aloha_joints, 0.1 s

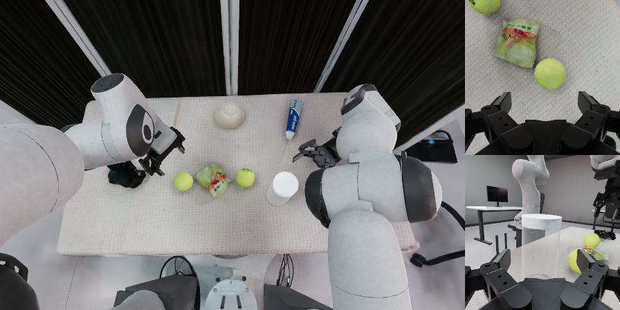R joints 14 69 -41 -81 65 41 142, 459 -193 109, -63 77 -1, 77 63 5, 85. L joints -3 2 4 -142 -17 135 90, 440 221 133, -13 -21 -97, -86 52 0, 85. Camera 181 11 858, 38 3 -92, 10 -100 1
[-0.057, 0.042, 0.064, -2.470, -0.303, 2.355, 1.571, 1.00, 0.246, 1.197, -0.707, -1.407, 1.129, 0.714, 2.486, 0.99]

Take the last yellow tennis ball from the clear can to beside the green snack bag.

[-0.057, 0.031, 0.065, -2.482, -0.303, 2.358, 1.570, 1.00, 0.252, 1.172, -0.718, -1.419, 1.100, 0.694, 2.486, 1.00]
